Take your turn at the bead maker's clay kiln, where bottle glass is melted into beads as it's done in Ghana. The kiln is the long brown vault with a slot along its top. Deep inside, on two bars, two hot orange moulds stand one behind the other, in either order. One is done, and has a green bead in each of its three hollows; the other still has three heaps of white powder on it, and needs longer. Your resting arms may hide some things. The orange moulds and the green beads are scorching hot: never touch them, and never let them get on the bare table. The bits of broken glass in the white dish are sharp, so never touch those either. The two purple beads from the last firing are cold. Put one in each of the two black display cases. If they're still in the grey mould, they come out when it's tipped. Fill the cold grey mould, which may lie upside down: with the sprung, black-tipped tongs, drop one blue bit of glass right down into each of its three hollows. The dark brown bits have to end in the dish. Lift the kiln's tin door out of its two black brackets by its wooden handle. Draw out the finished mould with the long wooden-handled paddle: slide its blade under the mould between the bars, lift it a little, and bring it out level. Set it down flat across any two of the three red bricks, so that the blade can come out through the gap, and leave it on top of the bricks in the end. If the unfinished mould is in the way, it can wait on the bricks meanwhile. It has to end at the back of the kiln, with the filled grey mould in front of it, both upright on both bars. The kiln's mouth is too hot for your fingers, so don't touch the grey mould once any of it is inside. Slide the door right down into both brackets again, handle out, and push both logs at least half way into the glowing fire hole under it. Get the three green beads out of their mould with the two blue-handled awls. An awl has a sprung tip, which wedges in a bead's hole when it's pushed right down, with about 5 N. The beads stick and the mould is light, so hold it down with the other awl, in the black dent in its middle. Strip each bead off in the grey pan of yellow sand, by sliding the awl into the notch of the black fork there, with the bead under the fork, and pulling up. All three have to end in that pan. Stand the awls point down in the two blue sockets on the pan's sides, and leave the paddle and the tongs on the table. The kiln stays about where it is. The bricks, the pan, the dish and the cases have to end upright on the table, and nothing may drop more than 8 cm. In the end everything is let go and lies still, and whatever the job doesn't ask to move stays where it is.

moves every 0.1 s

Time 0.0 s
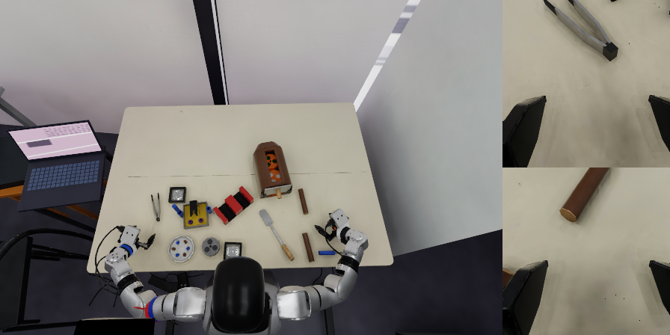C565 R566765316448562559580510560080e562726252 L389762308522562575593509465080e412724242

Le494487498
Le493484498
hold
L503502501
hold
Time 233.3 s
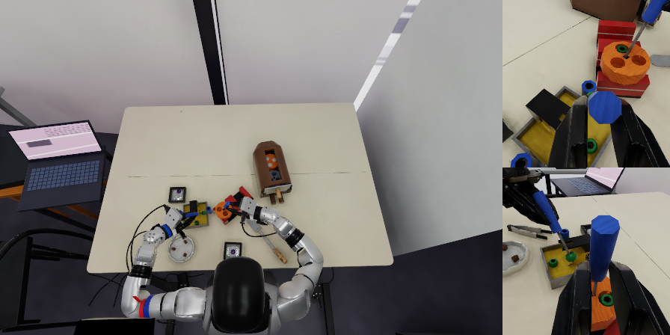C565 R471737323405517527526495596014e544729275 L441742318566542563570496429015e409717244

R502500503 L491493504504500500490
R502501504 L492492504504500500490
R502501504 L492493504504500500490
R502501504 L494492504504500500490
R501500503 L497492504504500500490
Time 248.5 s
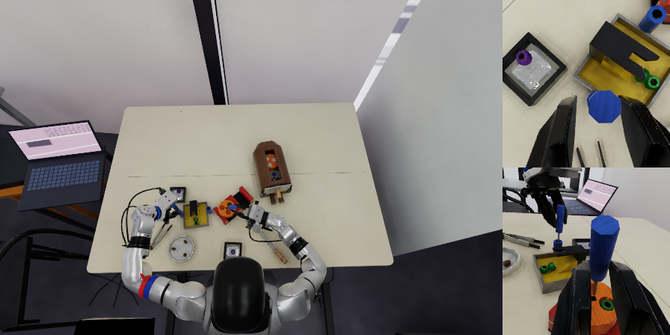C565 R475735321405501532531484594015e547733268 L423749325540583540570501428033e411706263

hold
hold
hold
hold
L499499499508500491500
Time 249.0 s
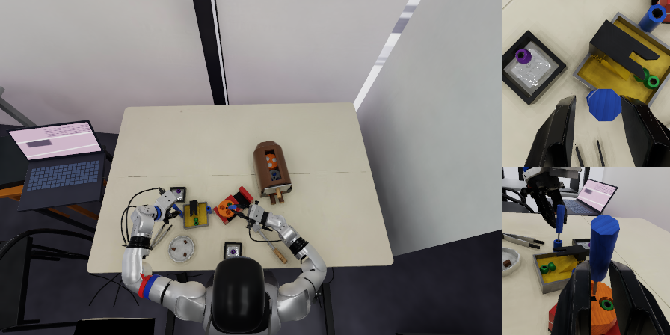C565 R475735321405501532531484594015e547733268 L423750325541582539570500428034e411707262

L498499499516500483500
L500493502524500476500
L501484508529499475500
L501484508527499478500
L498485507524499481500
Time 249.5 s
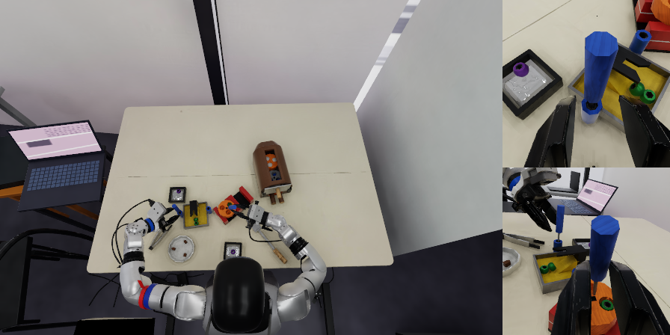C565 R475735321405501532531484594015e547733268 L422751323562551559571496429034e410714254

L497488505516500489500
L497492502508500495500
L498495500
L500497500
L500498500
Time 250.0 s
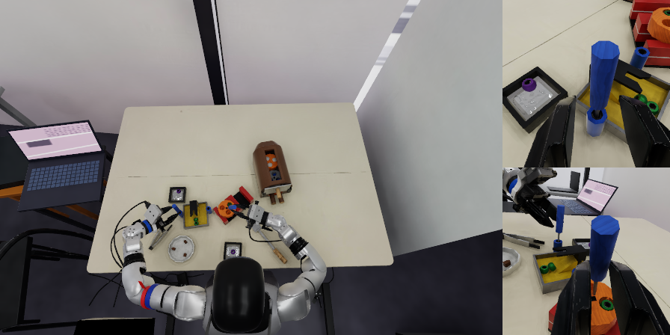C565 R475735321405501532531484594015e547733268 L422748324565541563570498429034e411717254

L500498500
hold
hold
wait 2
L502500502
L505499504
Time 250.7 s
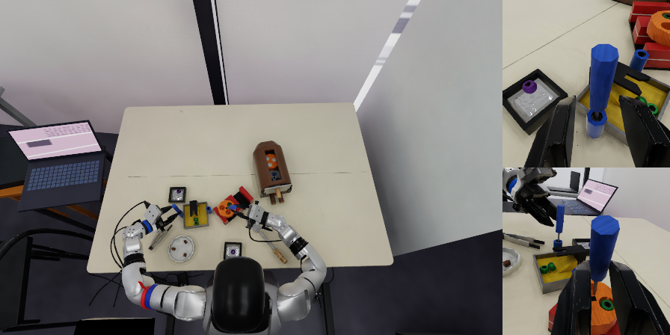C565 R475735321405501532531484594015e547733268 L422748324566540564570498429034e411717254

L507499505500500501500
L508500505
L507501503
L504501502
L502501500
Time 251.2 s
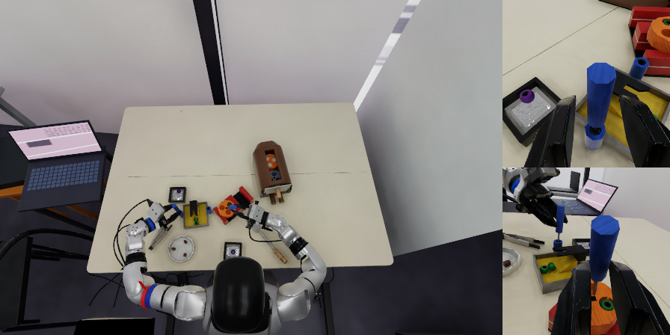C565 R475735321405501532531484594015e547733268 L424747326566540564570498429034e411717254

L501502500498500501467
L501501500499500501467
L500501500499500501482
L500501500499500501487
L500501500499500501487
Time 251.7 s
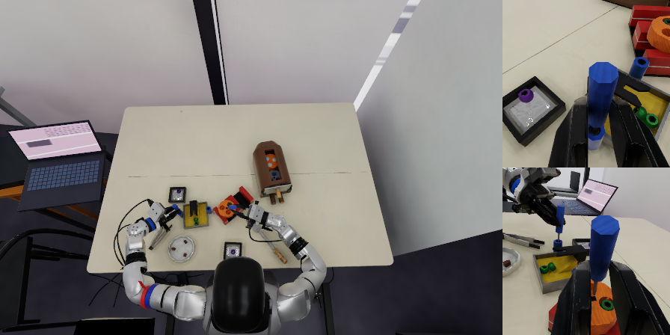C565 R475735321405501532531484594015e547733268 L424747326565541564571498429015e411717254

L500501500500500501487
hold
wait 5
R499501501
R498502502500501499490
R498502502
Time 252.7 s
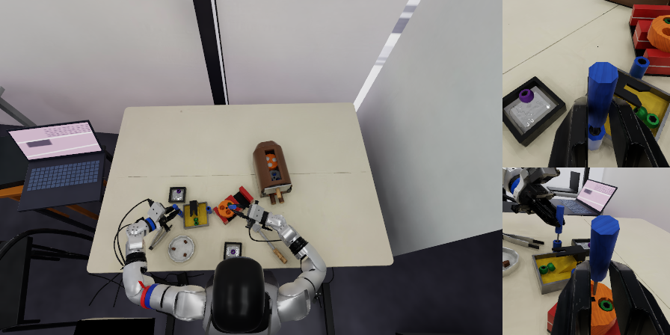C565 R475735321405501532531483594015e547733268 L425747326565541564570498429015e411717254

R498502500
R499505500
R499507499
R499509500
R499509499
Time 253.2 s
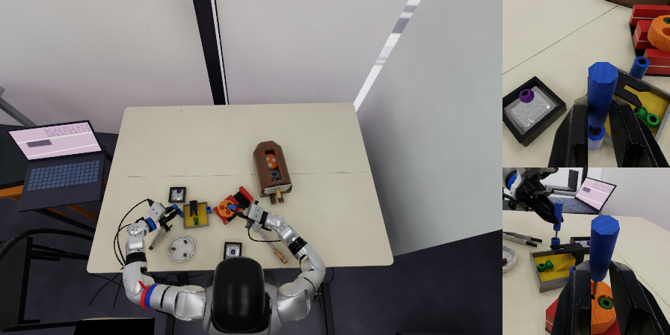C565 R475737322405502533532483593015e546734268 L424747326565541564570498429015e411717254

R500510499
R500510499
R500512499
R500500500500500500490
R500500500
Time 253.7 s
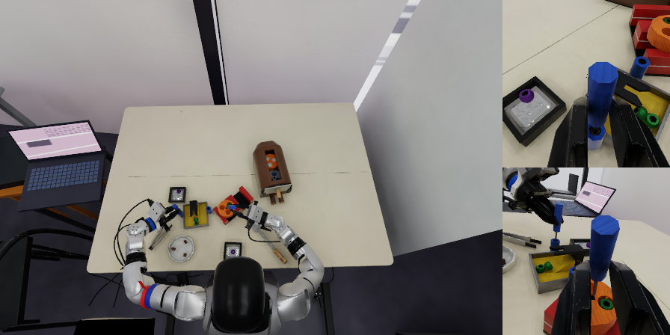C565 R475737322405499532532482593015e545734268 L424747326565541564570498429015e411717254

hold
hold
hold
R500496500
R500490500
R500490500
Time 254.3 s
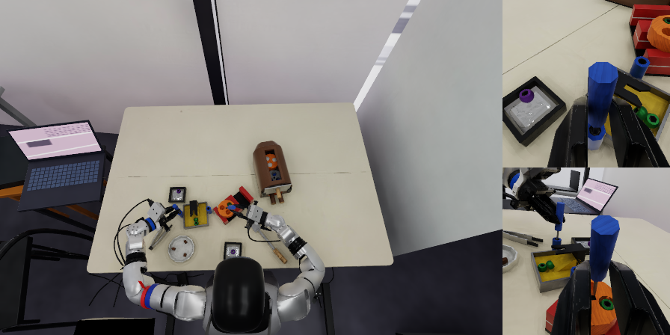C565 R475736321405501532531482593015e546734268 L424747326565541564570498429015e411717254

R500493501
R501497501
R501498501
R501497501
R500498501
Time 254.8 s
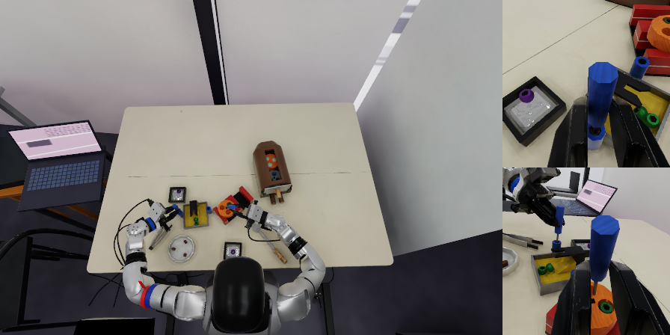C565 R475735321405501532531482593015e546733269 L424747326565541564570498429015e411717254

hold
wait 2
R500501501
R501503501499500499490
R500503500
hold
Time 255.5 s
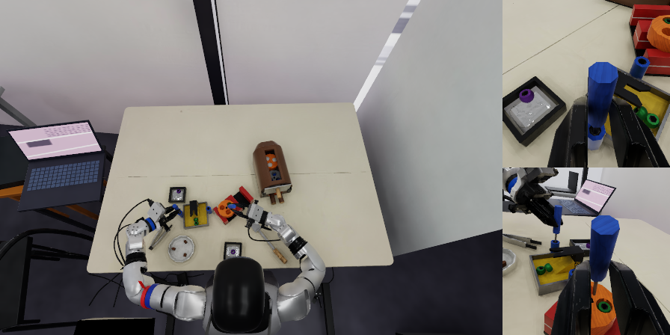C565 R475735322405501532532483593015e546733269 L424747326565541564570498429015e411717254

R500504499
R500507499
R500509499
R499510498
R499511498
R499511498
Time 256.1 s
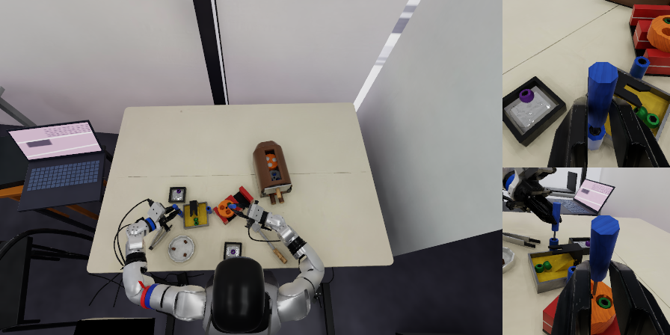C565 R475737322406500533533483593015e546734268 L424747326565541564570498429015e411717254

R499512498
R500514497
R500513497
R500500500500500500490
hold
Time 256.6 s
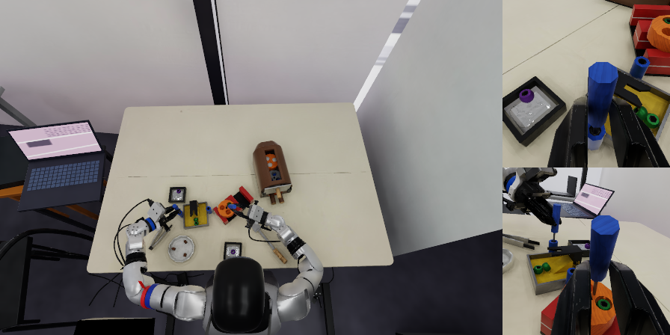C565 R475737322406498533533482593015e545735268 L424747326565541564570498429015e411717254

hold
R500502499
R500502498
R500502499
R500496499
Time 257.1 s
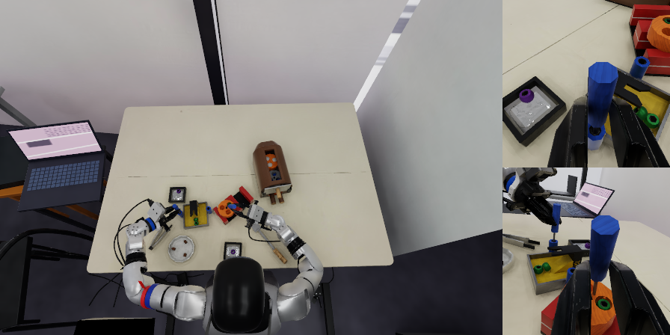C565 R475737322405498533532482593015e545735268 L424747326565541564570498429015e411717254

R500490499
R500490499
R500492501
R500496501
R501497502
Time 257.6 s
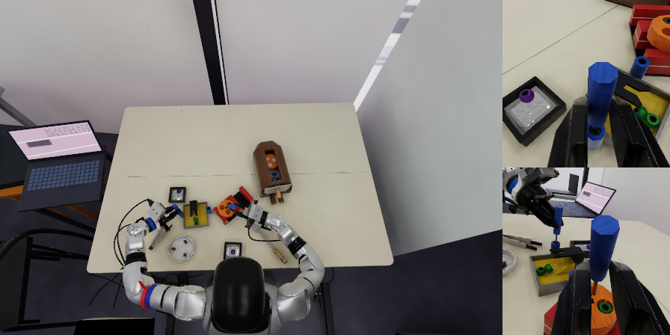C565 R475735322405499532532482593015e546734269 L424747326565541564570498429015e411717254

R501497502
R501497502
R501498501
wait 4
R500501499500500499490
R499503498499500497490
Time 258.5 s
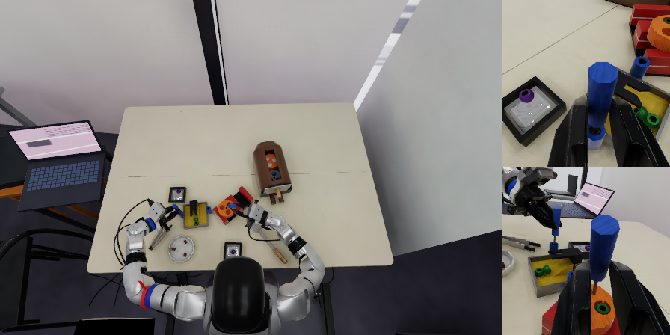C565 R475735322405499533532482593015e546734269 L424747326565541564570498429015e411717254

R499503498499499497490
R499504498
R499506498
R499509498
R500510499
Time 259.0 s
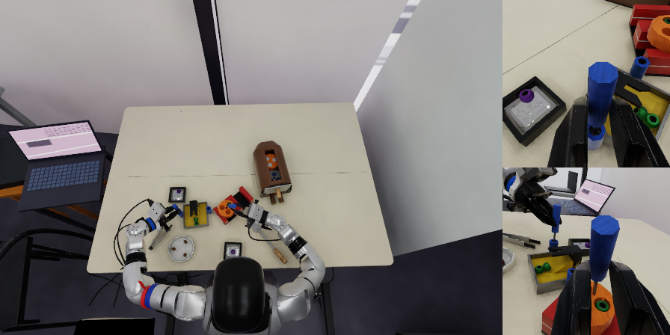C565 R475735322405501533532482593015e546733269 L424747326565541564570498429015e411717254

R499511498
R499512498
R499512498
R499512498
R499514497
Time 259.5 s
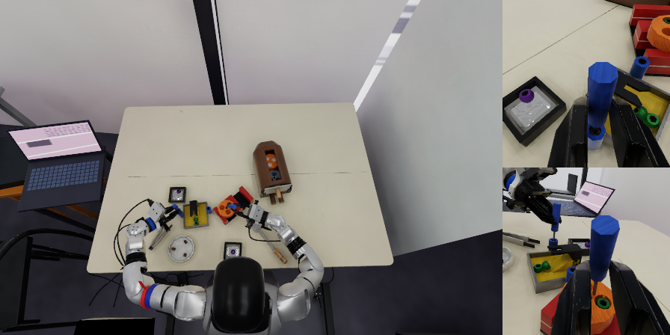C565 R475737322405499533532481593015e545734268 L424747326565541564570498429015e411717254

R499514497498500498490
R500500500500500500490
hold
hold
hold
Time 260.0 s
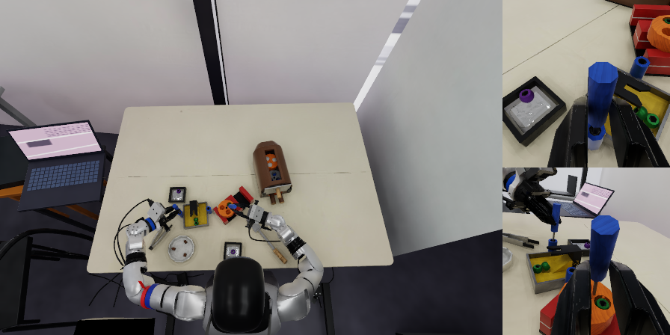C565 R475737322405498533532481593015e545734268 L424747326565541564570498429015e411717254

R500502499
R500496499
R500490499
R499491499
R499494500
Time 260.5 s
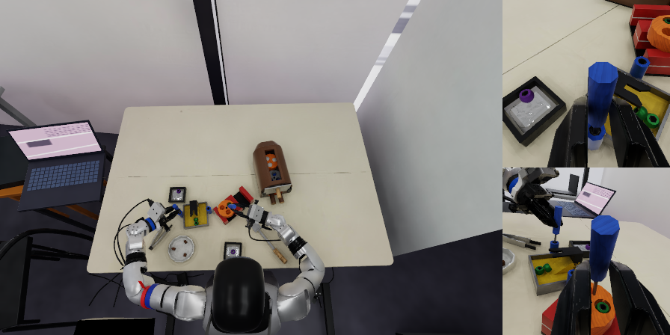C565 R475735322405499532531481593015e546734269 L424747326565541564570498429015e410717254

R500498501
R500498501
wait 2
R500501500 L500492500
R500503499499500499490 L500485500
R500504498 L501479500
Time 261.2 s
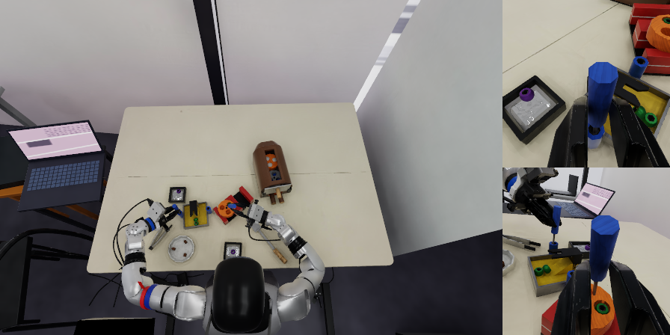C565 R475735322405499532532481593015e546734269 L424746326565542563571498429015e410716254

R500506498498500498490 L500477502
R499506498498500498490 L500480502
R500506498 L500486502
R500503498 L500487502
R500503498 L501486502
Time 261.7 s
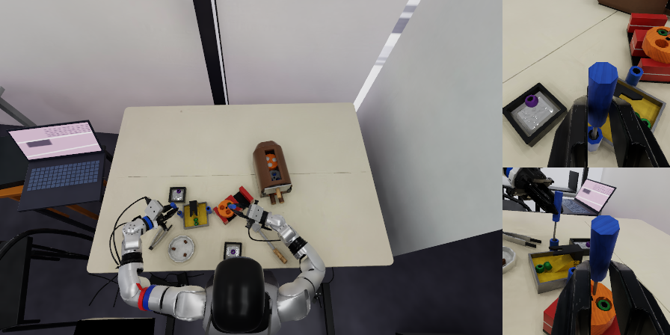C565 R475736322405501532532482593015e546733269 L424741326565543563571498429015e409712253

R500503499 L501485502
R500503499 L500485502
R500502499 L500485502
R500502499 L501487502
L501489502
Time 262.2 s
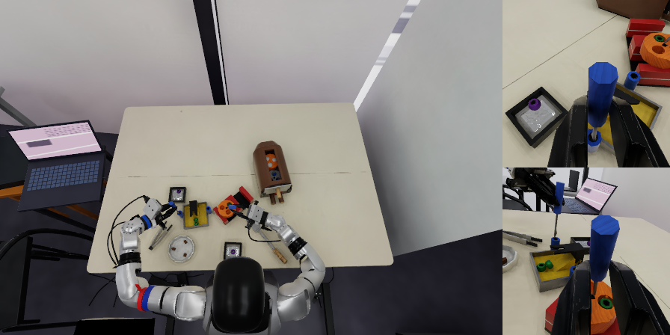C565 R475736321405502532531482593015e546733268 L424738326565543563571498429015e409711253

L501492502
L500493502
L500493502
L500493502
L500494502
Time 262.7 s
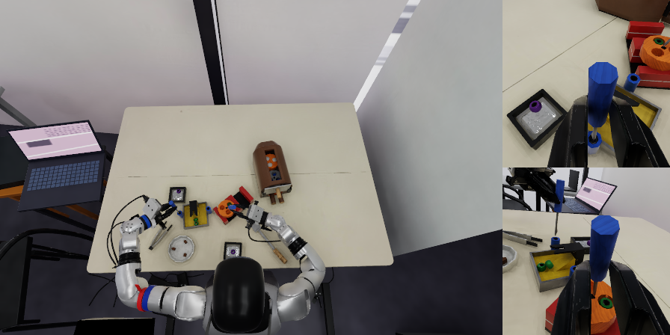C565 R475736321405502532531482593015e546734268 L424737326565542564571498430015e409710253

L501496501
L501497501
hold
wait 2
R500501500
R500501498
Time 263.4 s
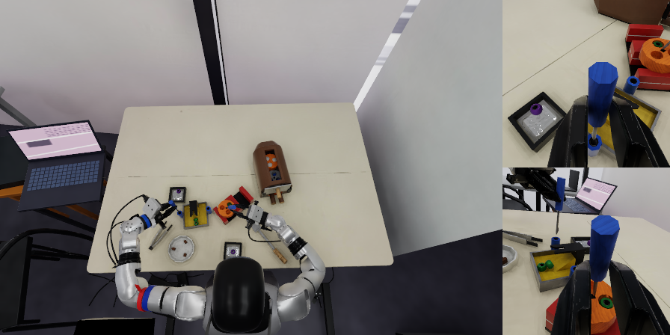C565 R475737321405502532531482593015e546734268 L424736326565541564571498429015e408710253

R500502499
R500502499
R500503500
R500503500
R499503499
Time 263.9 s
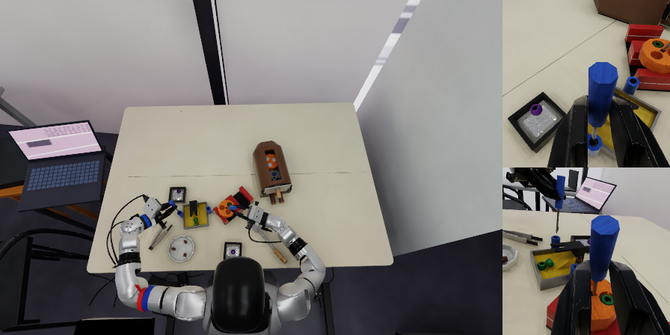C565 R475737321405501533532483593015e546734268 L424736326565541564571498429015e408710253

R499504499
R499503499
R499503499
R500502499
R500502500
R499502500
